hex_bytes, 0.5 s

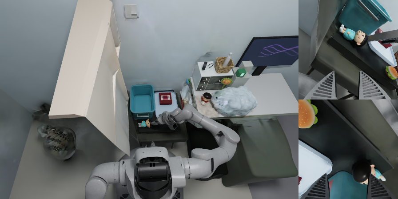R 60 1276 583, -39 86 32, -68 -3 -74, 86. L 12 1310 392, 7 58 81, 76 -56 33, 49. Camera 1352, 0 86 52, 100 -1 0

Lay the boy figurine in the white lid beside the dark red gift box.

7D692C7F27787E672F487800800800800800800950
